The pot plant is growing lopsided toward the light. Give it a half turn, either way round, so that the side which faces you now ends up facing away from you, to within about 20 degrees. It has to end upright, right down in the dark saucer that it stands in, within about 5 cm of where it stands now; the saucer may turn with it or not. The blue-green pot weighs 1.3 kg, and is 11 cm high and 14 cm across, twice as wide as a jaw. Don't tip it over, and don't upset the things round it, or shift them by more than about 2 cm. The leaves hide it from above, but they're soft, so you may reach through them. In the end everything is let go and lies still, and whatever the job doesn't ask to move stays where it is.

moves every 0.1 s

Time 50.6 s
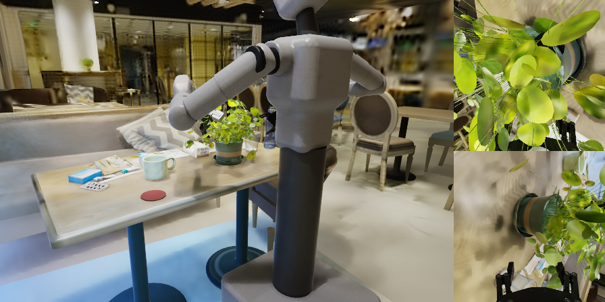C515 R544566601424565491435424500070e670512584 L483570594542574552447567448070e465532483

R467497490500497502500e477518518
R468498488501495501500e475514519
R470497488502494500500e475511520
R473497488503495500500e476507520
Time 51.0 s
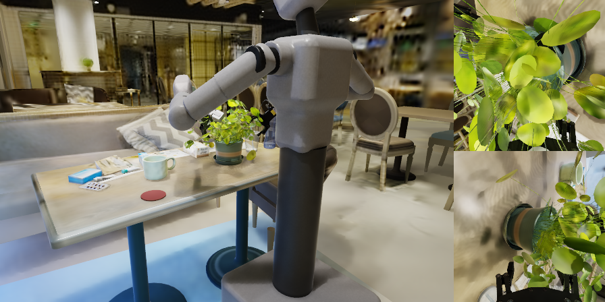C515 R532567594425565487435424496070e660518592 L483570594542574552447567448070e465532483

R476497489504495500500e477504519
R480499489504494498500e479502517
R484499492503495498500e481500515
R487498494503496499500e485498512
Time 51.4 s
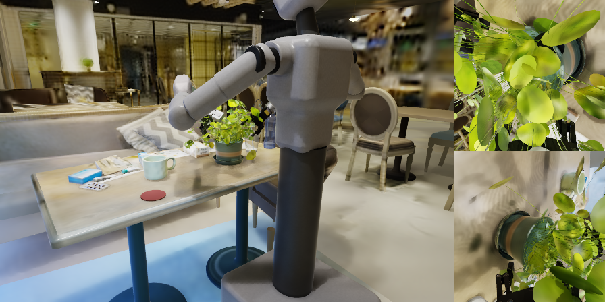C515 R525567590428567484434426488070e652519598 L483570594542574552447567448070e465532483

R491499496503498499500e489498509
R494499498e493499505
R497499499e497499502
hold
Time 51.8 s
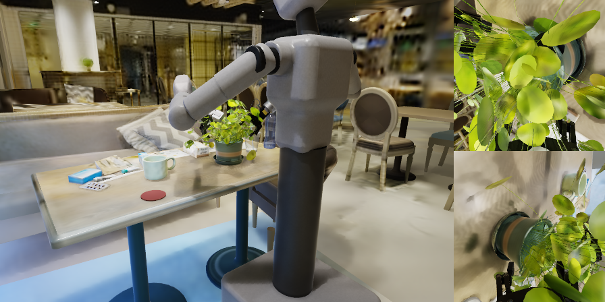C515 R523567589429568485433427485070e649519600 L483570594542574552447567448070e465532483

hold
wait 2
R497505500 L500504501
R494509500 L500508501
R490516501 L506514502
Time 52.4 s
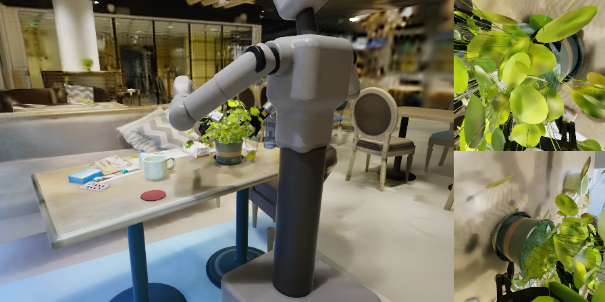C515 R522570589429569485433427485070e648520600 L482572594540575553447566447070e466533483

R487520501 L510519503
R485522500 L514520502
R485523500 L515519501
R485518499 L515514501
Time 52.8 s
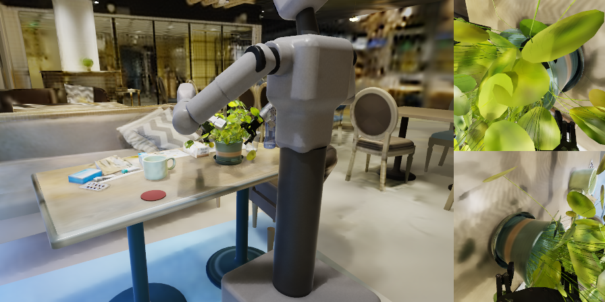C515 R517577590429569485433427485070e643525600 L485579595540575553447566447070e468536483

R486513499 L515510501
R489505499 L512505501501500499495
R492502500 L510502501501500499495e499498498
R495499500500499501486 L507499500500501499487e497496499
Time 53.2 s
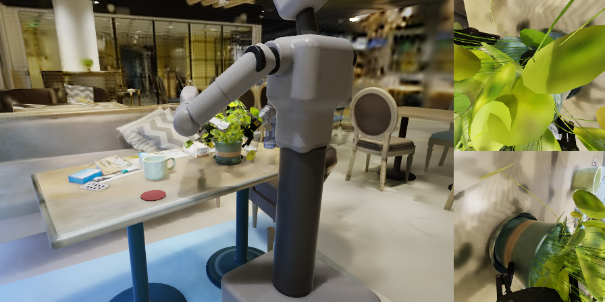C515 R514581590429569485432428485069e639528599 L487582595540575553447566446065e469537482

R496496499499499501486 L506497500500502499489
R496493499499500501489 L508494501501501498492
R495489498500500502495 L510491502502501498500
R494489499500499503500 L510491501501501497500
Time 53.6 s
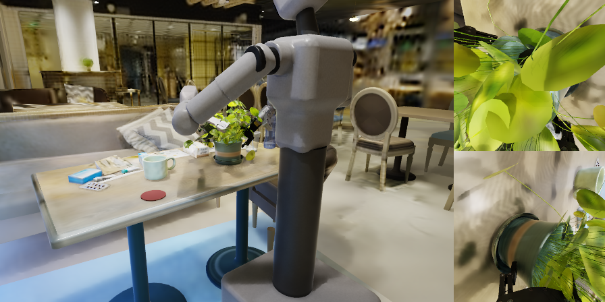C515 R514582590431570485431429485060e639528600 L486582594539576552447565445058e468536482

R494490501501498503500 L510492500501501497500
R493490505501497503500 L510492498501499497500
R493490508502496504500 L510493495501497496500
R492491511503495504500 L511494492500497495500
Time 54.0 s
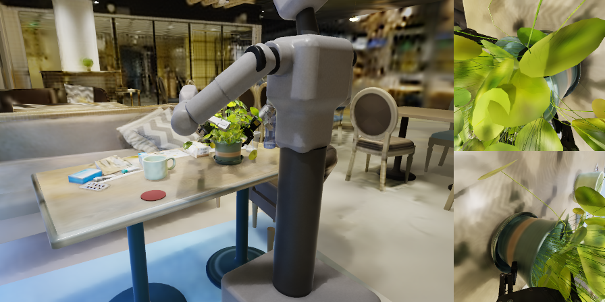C515 R514581591431570482432429481059e638527600 L486581592538576553450565442058e468536479

R492492512503495504500 L512494491500497495500
R491492512503495504500 L513494491500496495500
R491493510502495504500 L514495491500496495500
R490493509502495504500 L514495492500496496500
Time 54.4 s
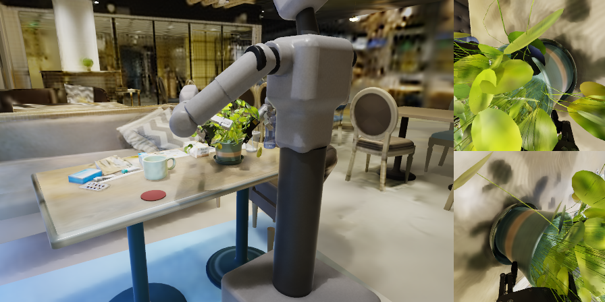C515 R513581596431570480436428472059e636526602 L488581588536576554459565437058e468536473

R489494508502495503500 L515495492500496496500
R488494508502495503500 L516495492500496495500
R487494507502494504500 L516496493500496495500
R487494505501494504500 L516496494500496495500
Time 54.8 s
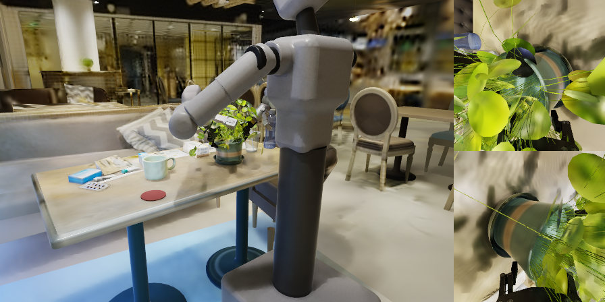C515 R510581601431569478440429464059e633526604 L490580584535575556467566432058e469536469

R487494504501494504500 L516496494500496495500
R486494502501494504500 L517496495500496495500
R485495501501494504500 L517496496500496495500
R484495500501494504500 L516496497500496495500
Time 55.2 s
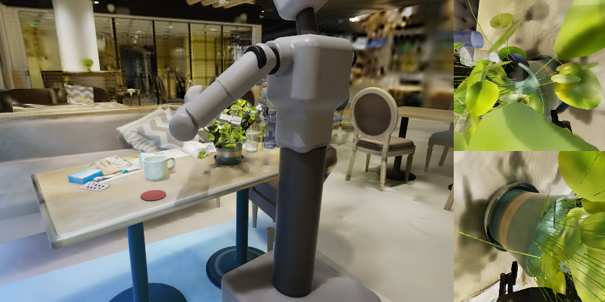C515 R507580604431568475444428458059e629526605 L494580582534575557474566429058e470537466

R484495498501494503500 L516496497500496496500
R484495496501493503500 L516496497500495496500
R483495496500493504500 L516496497501495496500
R483496495500493504500 L515496498501495496500
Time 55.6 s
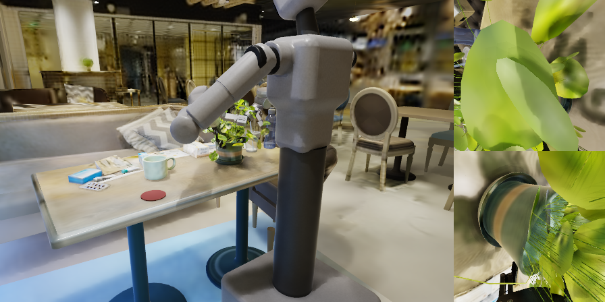C515 R502580605431567472450428451058e623526606 L498580580532574559484566426058e471538463

R484496494500494504500 L514497499501495496500
R485496492500494503500 L514497500501496496500
R486497491500494503500 L514497501501496496500
R489497491500495503500 L512497503501498496500
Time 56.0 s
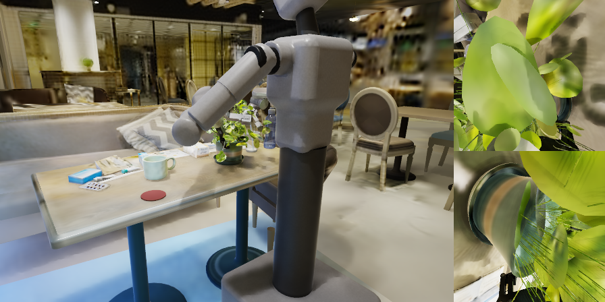C515 R497580605431565469456428446058e618526606 L502580579531573561492566425057e473540461

R493498491499497502500 L511497503501499497500
R496498493499498501507 L507497503501499498507
R497498493499498501507 L506497502501500499507
R498499498498499501511 L505498497501501499510
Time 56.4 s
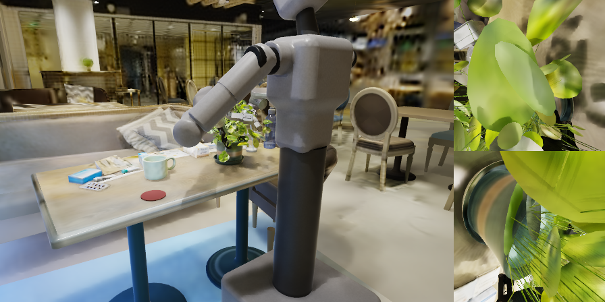C515 R495579604431565467458428445065e616526606 L503580579532572561493566425064e473540461

R498500503498499500507 L504499493501501499507
R502501508499501499500 L499500490501502501500
R506499512499503499500 L494500489501504502500
R519500509497508498500 L484501495501507504500
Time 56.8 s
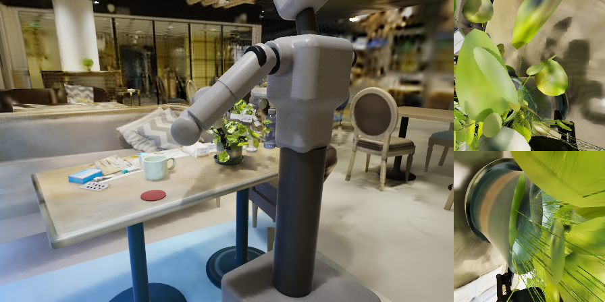C515 R496579606431565467457427447069e616526607 L503579576533572561490567426068e473538457

R529502504496511496500 L476501503501510505500
R533505495496511495500 L473500510502511506500
R532504491496510495500 L473500512502511507500
R529503484495510496500 L477500517502511506500
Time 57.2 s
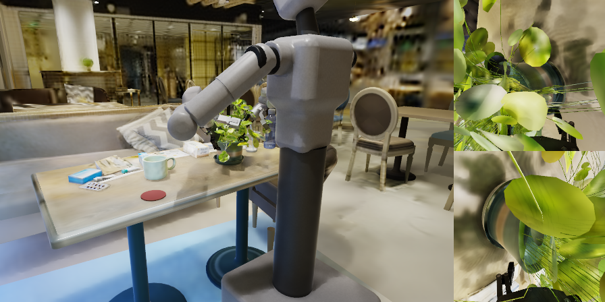C515 R506579605430566474445427459069e629525605 L493580578536574557473567431068e469536462

R526503482495511496500 L479500521503511505500
R521504477495511497500 L484500525504511505500
R518504475495510497500 L487500528504511505500
R514504473494509497500e517498494 L493499529504510504500
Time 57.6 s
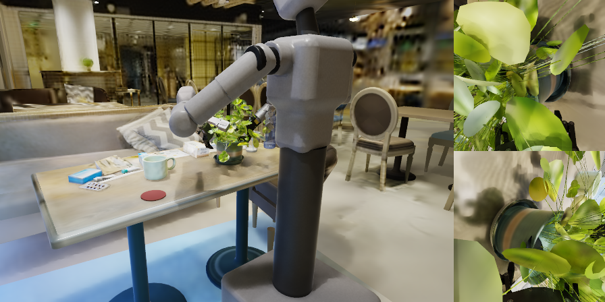C515 R515580596429568482436427476069e639525602 L485582588539575553455566440068e468536474

R510503476494509498500 L496499528504509504500
R505503482496506499500 L503499521503507502500
R500503487498503499500 L508498514502505501500
R499502493 L507499507502503500500
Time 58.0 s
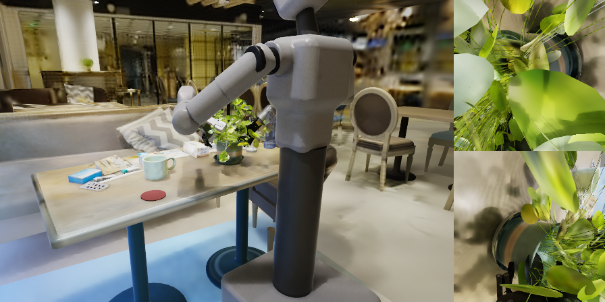C515 R516580591428568484434427485069e642525600 L485582594541575552447566446068e468536482

R499500496 L505499503
L503500501
L503500500
L503499501
L502499501
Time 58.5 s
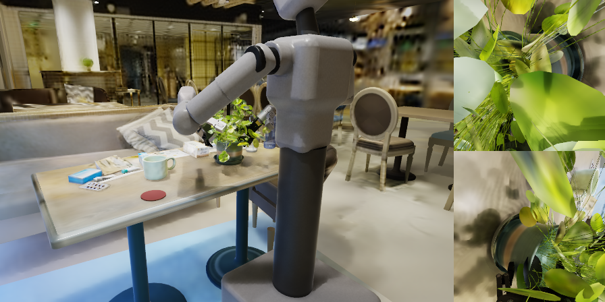C515 R516580590428568484434427485069e642526600 L485582595541574553447567447068e468536483

L502499501
hold
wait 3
R497501501 L507500501
R494501502 L513501502
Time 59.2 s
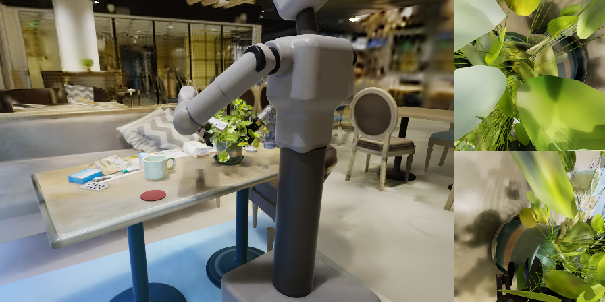C515 R515581590429568484433427485069e641526600 L486581595542574553447567448068e469536483

R494501502 L513501501
R494499502 L509502500
R495497501500500501486 L506500500499500500486
R496495500500500501486 L506499499499501500486
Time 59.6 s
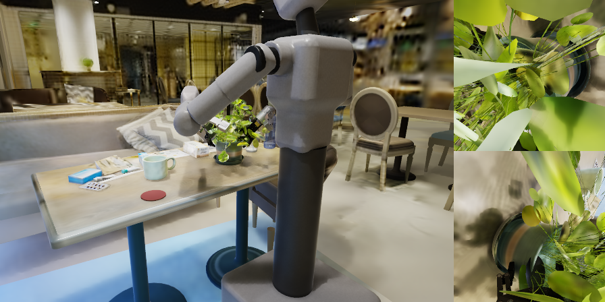C515 R515582591430570484432428485065e640527600 L488582596539575553447566446063e469537483

R495492500500500502489 L507496500500501499490
R494488500499500502494 L509492501
R494488501 L510492500
R492488502501499504500 L509493500501501498500
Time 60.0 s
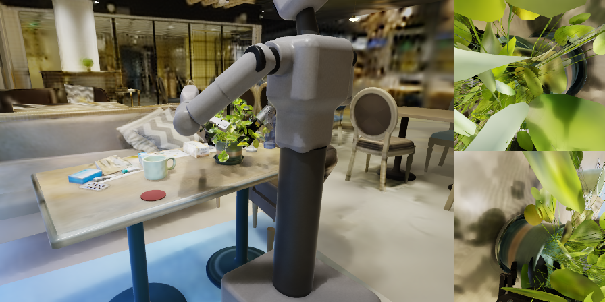C515 R516582590431571484431429485060e640526600 L488582595539576552447565445059e469537483

R491488506502497504500 L509494496501499497500
R491488509502496504507 L509494493500497496500
R489488511503496505500 L509495491499496496500
R489489511503495505500 L510494491500496496500
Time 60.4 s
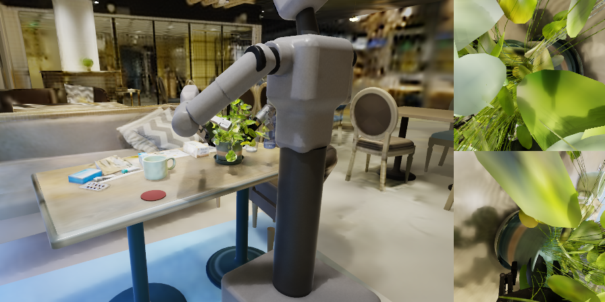C515 R515582593432571482432430479059e639526601 L488581592538576553452565441059e469537479

R489489511502495505500 L511494490500497496500
R488490510502495505500 L512494490500496496500
R487490509502495505500 L512494492500496496500
R487491507502494505500 L512495492500496496500
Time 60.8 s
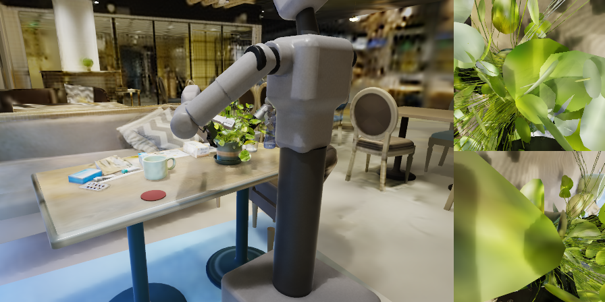C515 R514581598432570480436429470059e637525603 L490581587536576555460565436058e469537473

R486491506502494504500 L512495493500496496500
R486491505502494504500 L513495492499496496500
R485491505502494505500 L514496493499496496500
R485492503501494505500 L514496494500495496500
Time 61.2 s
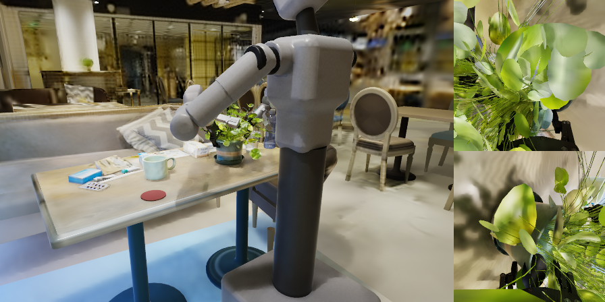C515 R511581602432569477440429462059e633524604 L493580584535575556468565431058e470538469

R484493502501494504500 L514496495500495496500
R484493500501494504500 L514497495500496496500
R483493499500494505500 L514497495500496496500
R482493497500493505500 L513497496500495496500
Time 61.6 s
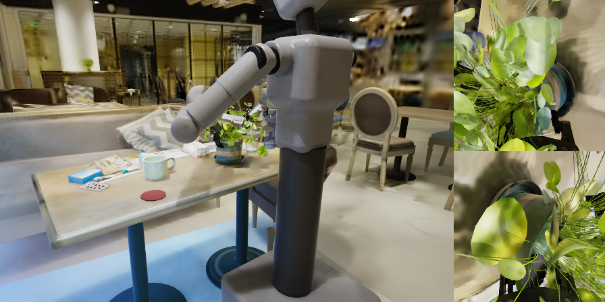C515 R507581605431568475445429457059e629525605 L496580582534575557476566429058e471538466

R482493496500493504500 L514497496500495496500
R482493495500493504500 L514497496500495496500
R482493493500493504500 L514497497500496496500e501499493
R482494492500493504500 L513498498501495496500e500499494
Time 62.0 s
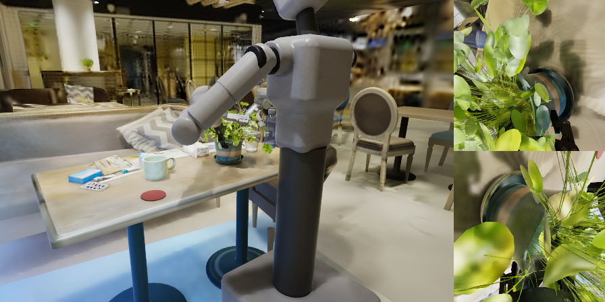C515 R502581607432567471451429450059e622525607 L501580580533573559486566426058e472539463

R483494490500494504500 L511498500501495497500
R484494489500494504500 L511498500500496497500
R488494488499495504500 L509497501500498498500
R491494488498496503500 L508497502501499498500
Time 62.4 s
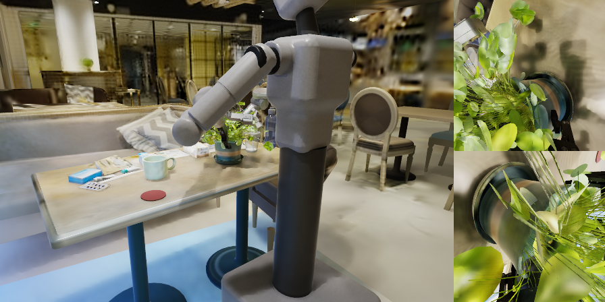C515 R498580606431566470455429446059e618525607 L503580580532573560492566425058e473540462

R494495489498497502514 L505497502501499499506
R495495490498497502506 L503497501501500499506
R495496495498498502508 L503498497501500500510
R496498501 L502500493501500500507
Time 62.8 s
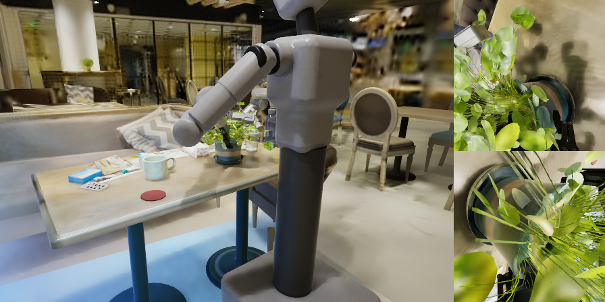C515 R496580605431565467457427446068e617525607 L505579580532572562493567426066e473540461

R497498501 L500501494
R498499501 L498501496
hold
hold
